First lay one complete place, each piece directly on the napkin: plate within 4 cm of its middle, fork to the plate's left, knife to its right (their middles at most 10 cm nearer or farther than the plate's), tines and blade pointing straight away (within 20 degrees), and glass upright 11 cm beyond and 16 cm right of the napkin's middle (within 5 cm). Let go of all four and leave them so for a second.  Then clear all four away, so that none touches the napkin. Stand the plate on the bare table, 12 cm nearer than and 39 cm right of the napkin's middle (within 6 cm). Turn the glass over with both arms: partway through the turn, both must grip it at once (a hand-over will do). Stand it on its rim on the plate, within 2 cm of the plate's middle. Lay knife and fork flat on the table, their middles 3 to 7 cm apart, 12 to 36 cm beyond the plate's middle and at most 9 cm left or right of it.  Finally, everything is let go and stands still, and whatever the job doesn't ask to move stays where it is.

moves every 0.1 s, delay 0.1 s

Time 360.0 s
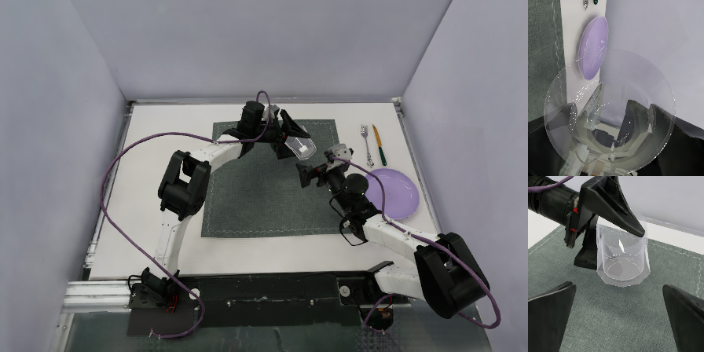C559 R535692381457505590590500543092 L529693397595529514527405515077

R500505498 L498493499
R500505498
R500505498 L500503499
R500503499 L500504500
L500504500
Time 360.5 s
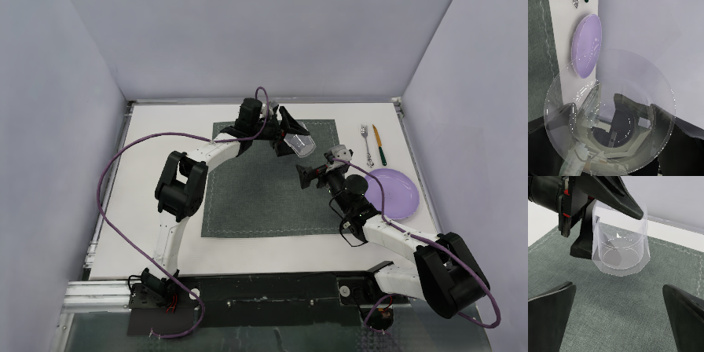C559 R535693381457505590590500543092 L529690397595527514525404513077

L500503500
L500504500
R499500503 L500503500
R497500506 L500504500
R496500508 L500503500
R495499510 L500503500
R495494512 L500504500
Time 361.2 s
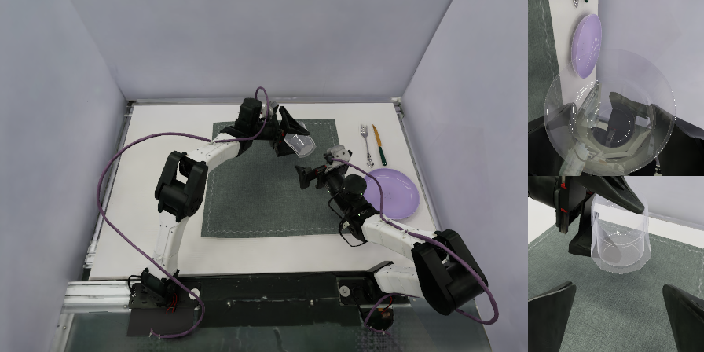C559 R535695381458507590591501542092 L529690397595527514525404513077

R494488514503500502500 L500504500
R493484515504500502500 L500504500
R493482516505500502500 L500503500
R493482515505500502500 L500504500
R493483516504500502500 L500503500
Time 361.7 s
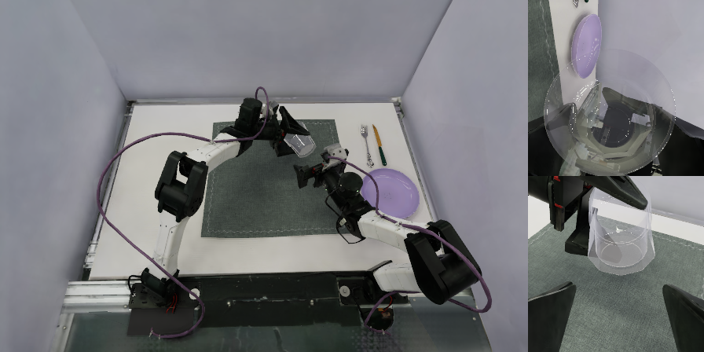C559 R533697384458509590591501542092 L529690397595527514525404513077

R493483516504500502500 L500503500
R493483516504500502500 L500503500
R494484514504500502500 L500504500
R494484514504500502500 L500503500
R494484515504500502500 L500503500
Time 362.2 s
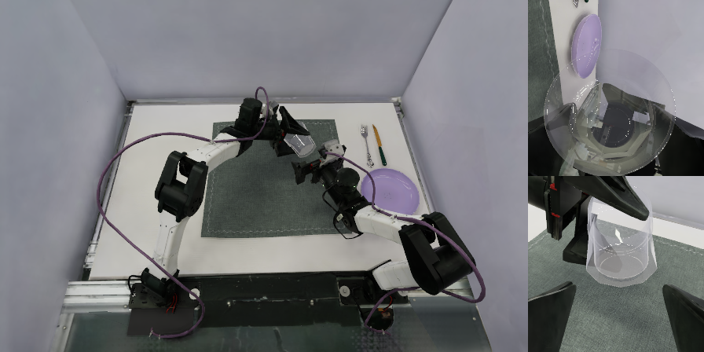C559 R532697387458508590591501542092 L529690397595527514525404513077

R493484516504500502500 L500504500
R493484516503500501500 L500503500
R493485516503500501500 L500503500
R494485515503500501500 L500504500
R494488514 L500504500
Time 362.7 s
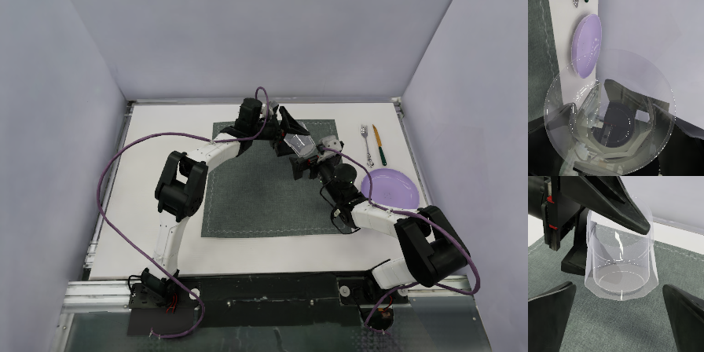C559 R530696390458507590591501542092 L529690397595527514525404513077

R494490514 L500503500
R494488515 L500503500
R494488516503500501500 L500503500
R494487516503500501500 L500503500
R494487516503500501500 L500503500
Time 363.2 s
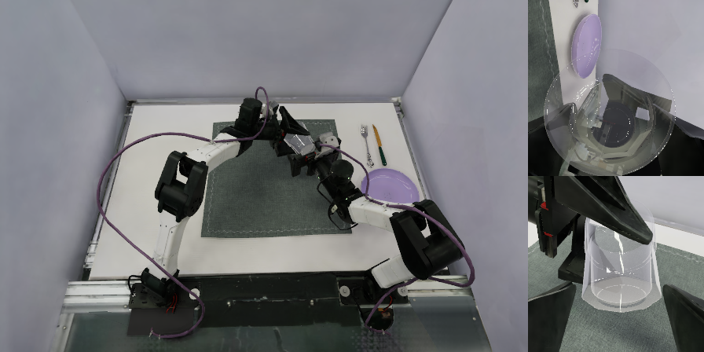C559 R529696393458508590591501542092 L529690397595527514525404513077

R494486516503500501500 L500503500
R495486513503500501500 L500503500
R496487510503500501500 L500503500
R497488508503500501500 L500503500
R497488508503500501500 L500503500
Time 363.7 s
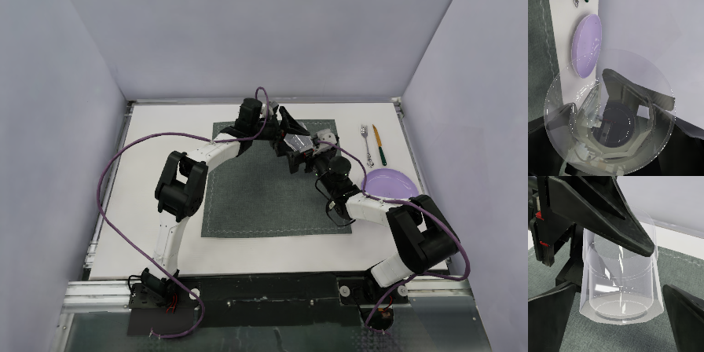C559 R528696395458508590591501542092 L529691397595527514525404513077

R497488508503500501500 L500503500
R498487508503500501500 L500502500
R498487508503500501500
R498487508503500501500
R498487508503500501500
R497487508503500501500
R498487508503500501500
R498489506
R499492505
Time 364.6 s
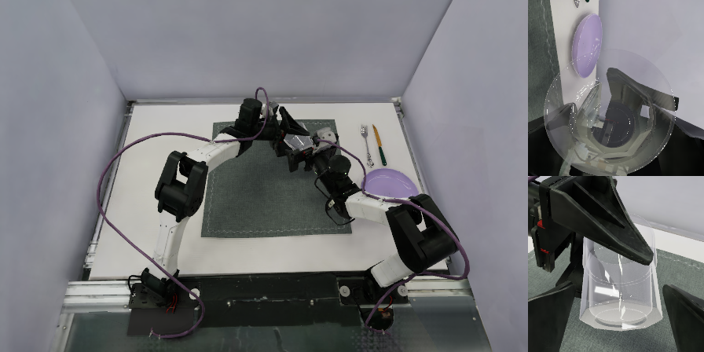C559 R527695396458506590591501542092 L529691397595527514525404514077

R499493504
R499493504
R499493504
R499493504
R499493504
R499494504
R500496503
R500499502
hold
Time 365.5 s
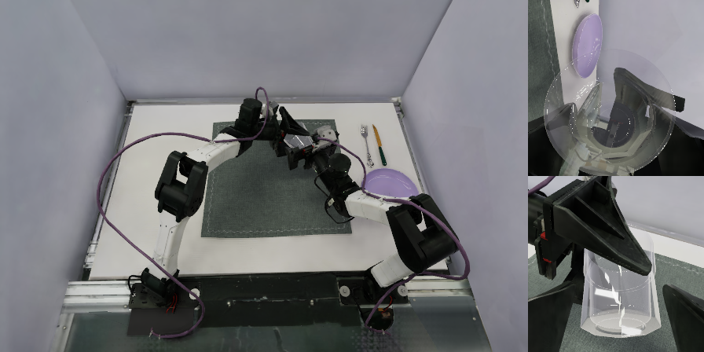C559 R527693397458505590591501542092 L529691397595527514525404513077

hold
R500501501500500500460
R500501501500500500460
R500500501500500500460
R500500501500500500470
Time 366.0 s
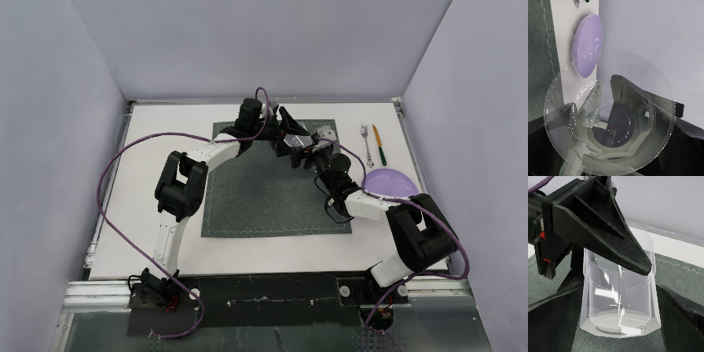C559 R527693397458505590591501542072 L529691397595527514525404513077

R500500501500500500470
R500500501500500500469
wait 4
L501501500499500500515
L501501500499500500515
L501501500499500500515
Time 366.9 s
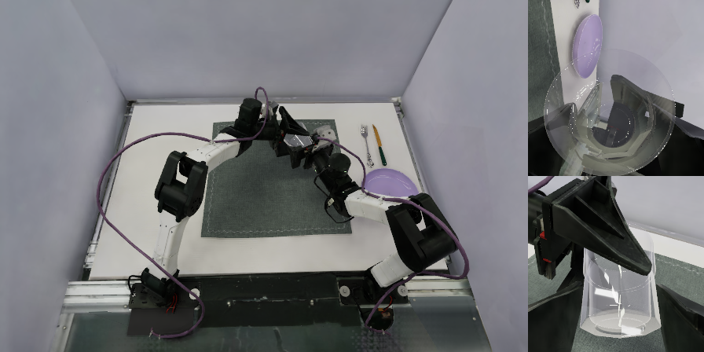C559 R527693397458505590591501542072 L528691397595527514525404513083

hold
R501497499
R501497499
R500497499
R500497499 L495499499
R500497499 L490498498
R501497500 L478495496
R501497499 L466491494
R500497499 L455482493
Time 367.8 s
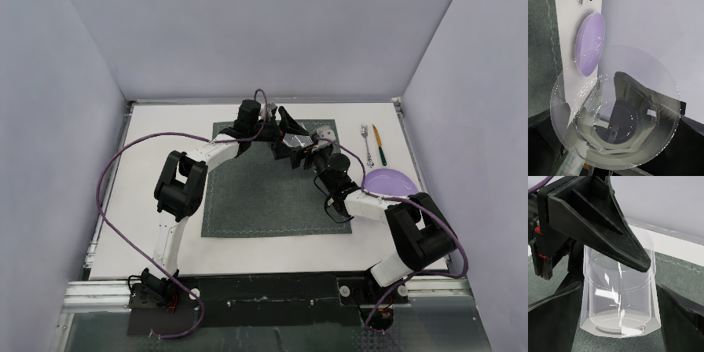C559 R527694397457506590590501543072 L526693396595528513526405516091

R501495500 L450474492503500499500
R501495500 L460477492504501499500
R506495499499501499490 L462481489503502500500
R510496497497501498490 L463486486502503500500
R510495497497501498490 L470492485500503501500
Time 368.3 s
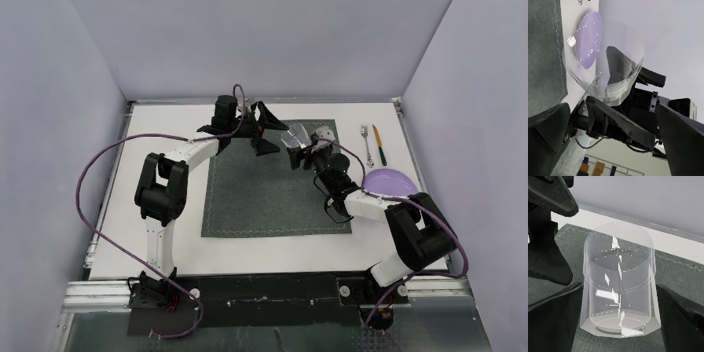C559 R527695397457508590590501543072 L511686396595526516524404514091

R522492494492501497490 L473492488
R532492491488500495490 L478491489
R542494488482500492490 L486494489
R545498484478499491490 L490496490
R529507485481498492490 L494497492
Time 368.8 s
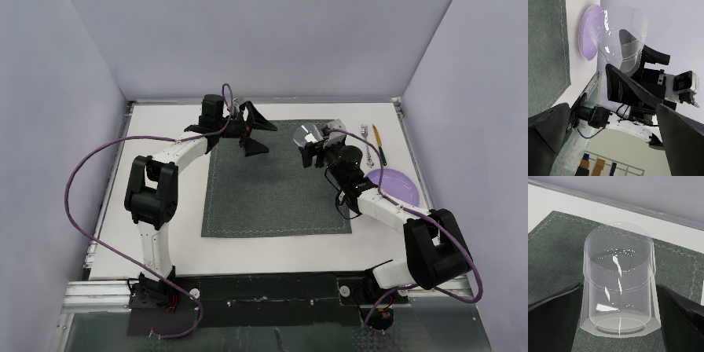C559 R538691396462519590592501539072 L503684394595527515525404514091

R528517481477496491490 L495498492
R530523478474496490490 L495497493
R525517481479496492490 L495497493
R532509481480497492490 L496496493
R531508477479496491490 L496496494
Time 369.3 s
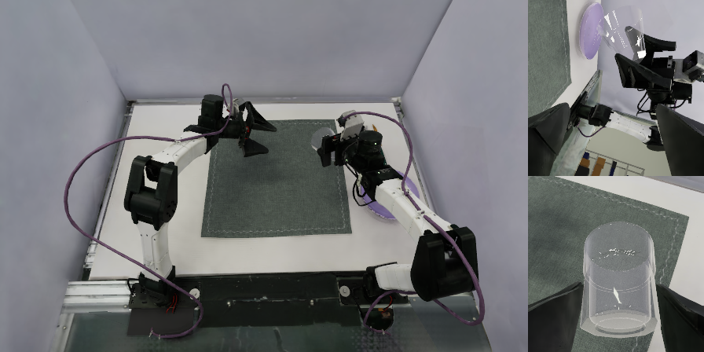C559 R551694393466543583593502537072 L502684394595527515525404514091

R538509476475496490490 L496496494
R544513475473497489490 L496496494
R541525472470496489490 L496496494
R539536469467496489490 L496496494
R538539467467495490490 L496497494
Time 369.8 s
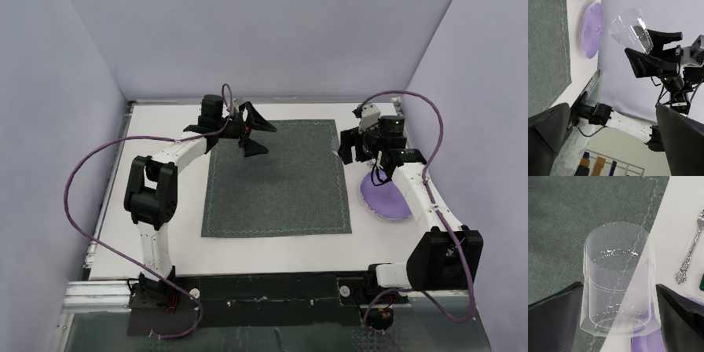C559 R569694389475568569594499535072 L502684393595527514525404514091

R538535467468496491490 L497497496
R526524472477496494490 L498499498
R526522472477496494490
R529522472476496493490 L499502500
R525517477480497494490 L499502500
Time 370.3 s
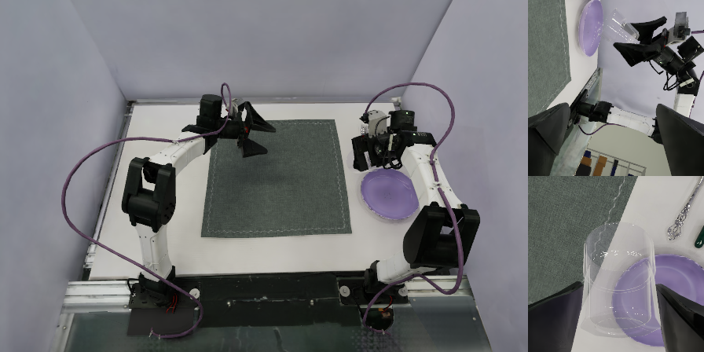C559 R580702384481585549593500536072 L502683392595527514525404513091

R530521475478498493490 L499502500
R531521471476498492490
R525515476480498494490
R529517475478499493490
R527517472478499493490
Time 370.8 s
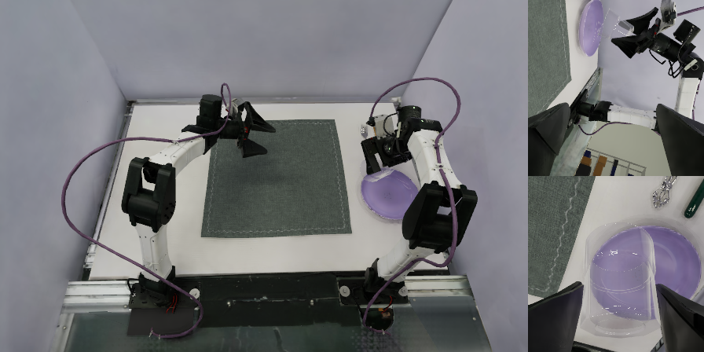C559 R592708381489595531593499536072 L502683392595527514525404513091

R525515473479499494490
R525515473480499495490
R521512473481499496490
R518509475483499496490
R515507476484499497490
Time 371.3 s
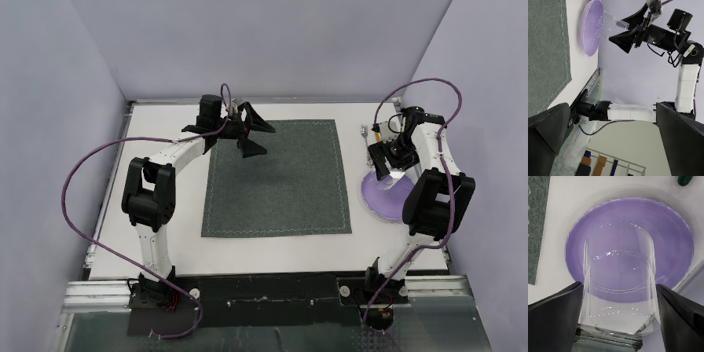C559 R601713378497599515593498536072 L501683392595527514525404514091

R511506476485499498490
R508505477487499499490
R508505478487499499490
R508505478487499499490
R508505479487500499490
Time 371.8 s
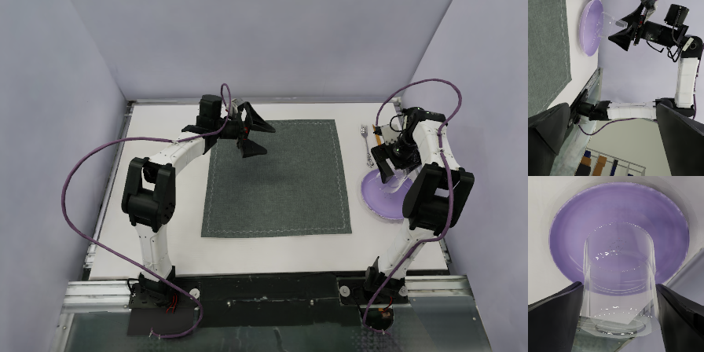C559 R605715376500600507593497537072 L501683392595527514525404514091

R507505479488500500490
R504503479489500501490
R502501480490499501490
R501500481491499501490
R500500481492499502490
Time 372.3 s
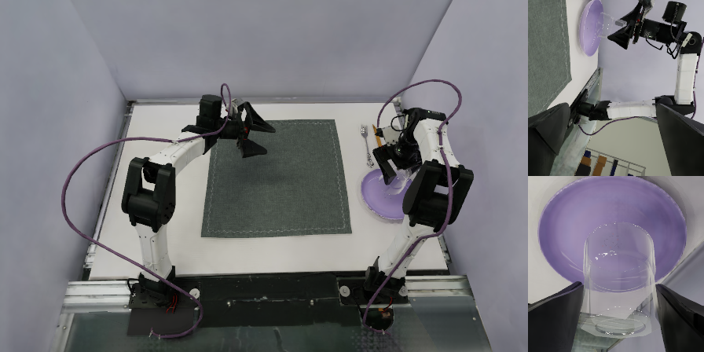C559 R608716376502600503593497536072 L501683392595527514525404514091

R499501481492500502490
R499501481492500502490
R499501481492500502490
R499501481492500502490
R498501481492500502490
R499501482492500502490
R499501482492500502490
R499501482492500502490
R499501481492500502490
R499501481492500502490
R498501483492500502490
R498501485493499502490
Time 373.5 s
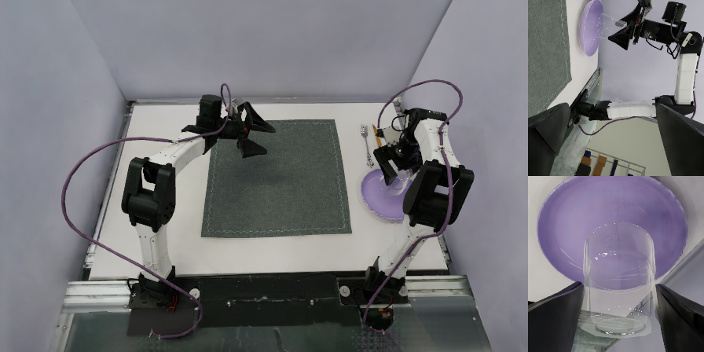C559 R608716375502600502593497536072 L501683392595527514525404514091

R498501485493499501490
R498501486494499501490
R498501487494499501490
R498501487494499502490
R498501487494500502490
R498501487494500502490
R498501487494500502490
R498501487494500501490
R498501487494500502490
R498501488495500501490
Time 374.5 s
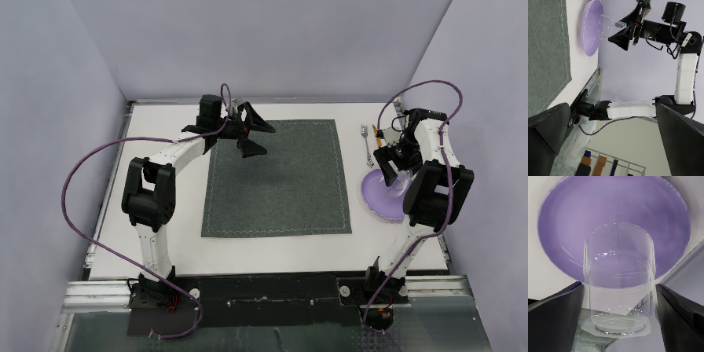C559 R608716374502600500593498537072 L501683392595527514525404514091

R499501490495500501490
R499501491496500501490
R499501490496500501490
R499501491496500501490
R499501491496500501490
R499503489496500501490
R499505487496500501490
R499512484496500501490
R499519481496500501490
R498525482496499501490
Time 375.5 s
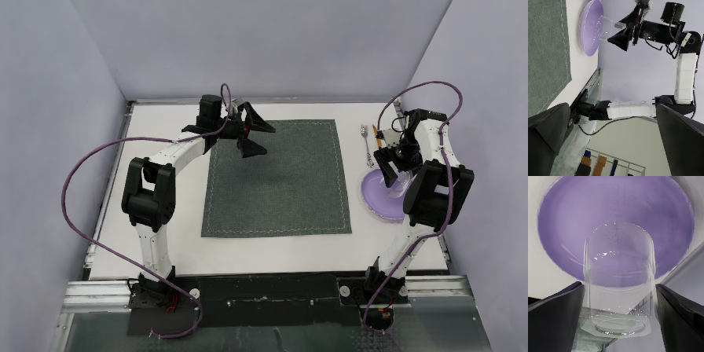C559 R608717373502600499593499536072 L501683392595527514525404514091

R499524486
R499519491
R500517493
R500513492
R499511492
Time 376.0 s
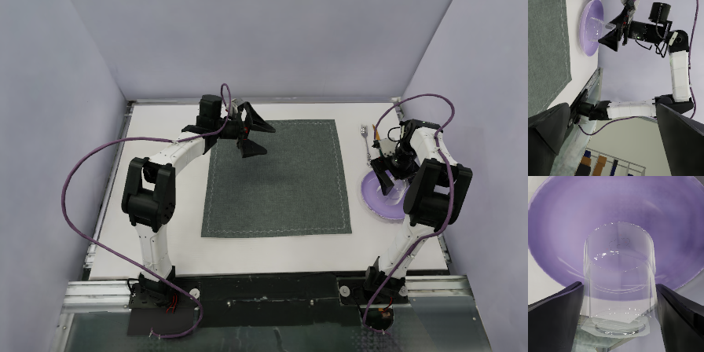C559 R608725371501600497593500537072 L501683392595527514525404514091

R499508490
R498506489
R498505488497500501521
R498504488497500501521
R498504487496500501520
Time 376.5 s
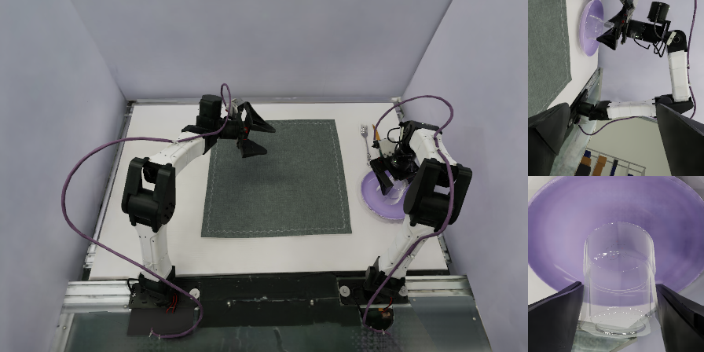C559 R608726372502600499593499537081 L501683392595527514525404514091

R498504487496500501500
R497504487496500501500
R497504487496500501500
R497504487496500501500
R497499487496500501500
R498494487496500501500
R498479488497500501500
R498464489497500501500
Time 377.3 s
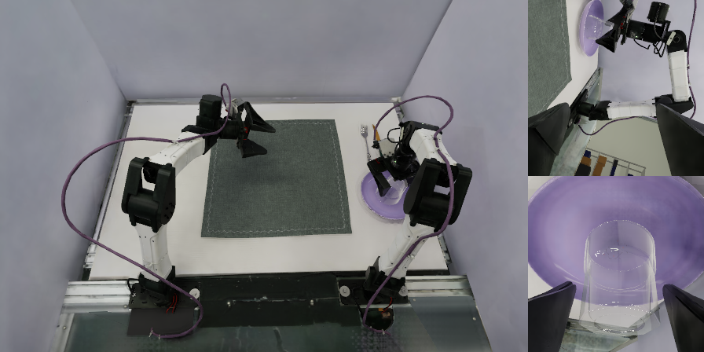C559 R608726371501600498593500537092 L501683392595527514525404514091

R499447492
R499437493
R498444489
R496456485496500501500
R495474483495500501500
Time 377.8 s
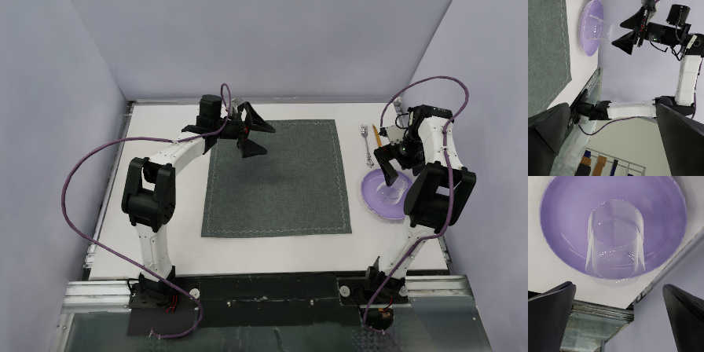C559 R609709373502600500593498537092 L501683392595527514525404514091

R495486484495500501500
R496493487496500501500
R497494491
R498494492
R498494493
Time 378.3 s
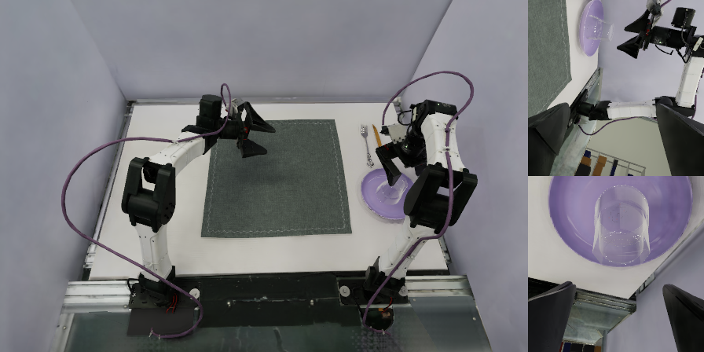C559 R608707370501600497593500537092 L501683392595527514525404514091

R498494494
R498494494
R498494494
R498494494
R498494494
R498494495
R499494496
R499494496
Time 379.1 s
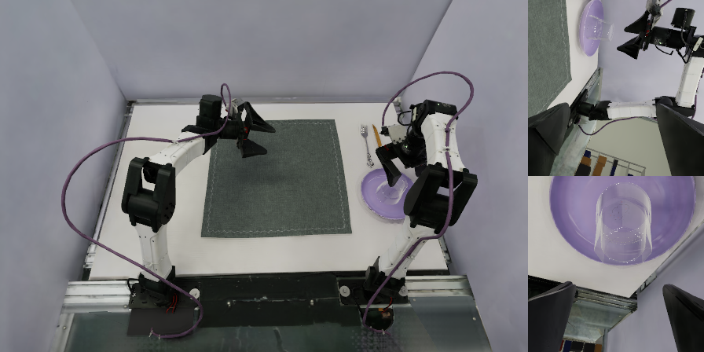C559 R608706369501600495593501537092 L501683392595527514525404514091

R499494496
R499494497
R499494497
R499494497
R499494497
R499494497
R499494497
R499495498
R500496499
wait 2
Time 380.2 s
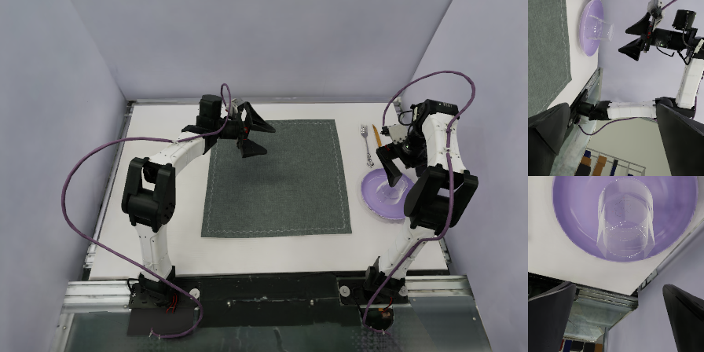C559 R608705369501600496593501537092 L501683392595527514525404514091

hold
hold
hold
hold
hold
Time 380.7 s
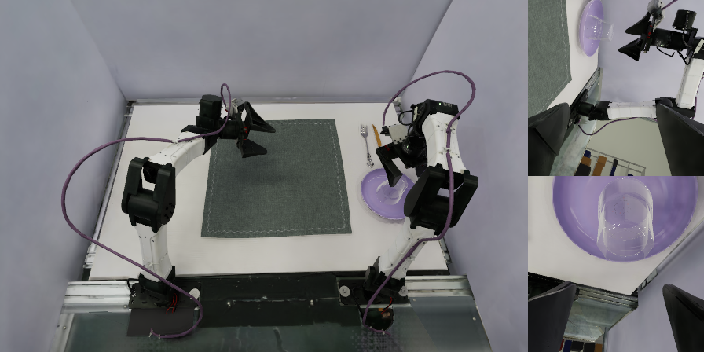C559 R608705369501600496593501537092 L501683392595527514525404514091

hold
hold
hold
hold
hold
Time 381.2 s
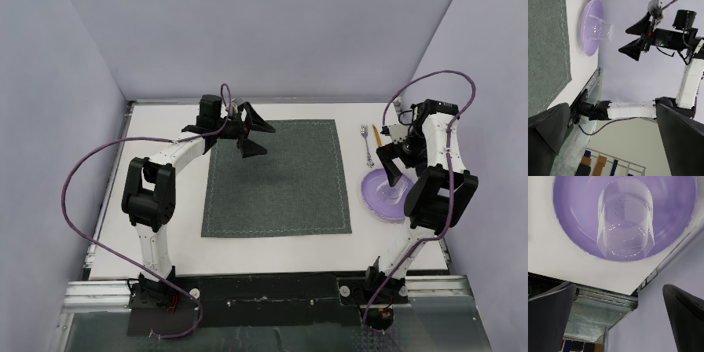C559 R608705369501600496593501537092 L501683392595527514525404514091

hold
hold
hold
hold
hold
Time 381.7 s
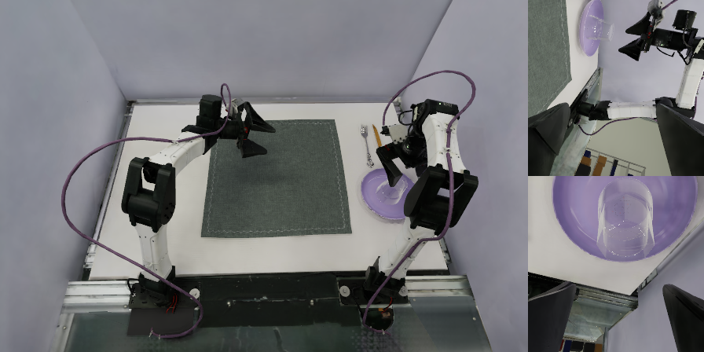C559 R608705369501600496593501537092 L501683392595527514525404514091

done
